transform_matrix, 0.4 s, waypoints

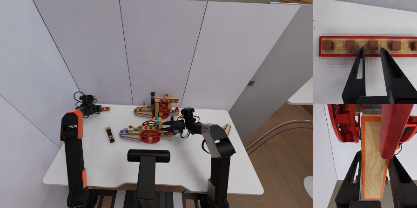R 360 -55 130, 0 97 -24, -100 0 1, 31. L 568 438 38, 70 8 -71, 14 -99 3, 20. Camera -100 -13 808, 70 -1 -72, 3 -100 4
right matrix: -0.006 -1.000 -0.005 0.360 -0.236 -0.003 0.972 -0.055 -0.972 0.007 -0.236 0.130; gripper: 0.031
left matrix: 0.700 0.138 0.701 0.568 0.116 -0.990 0.079 0.438 0.705 0.026 -0.709 0.038; gripper: 0.020

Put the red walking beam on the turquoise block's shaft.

right gripper: 0.000
left matrix: 0.699 0.133 0.702 0.575 0.112 -0.991 0.076 0.437 0.706 0.026 -0.708 0.030
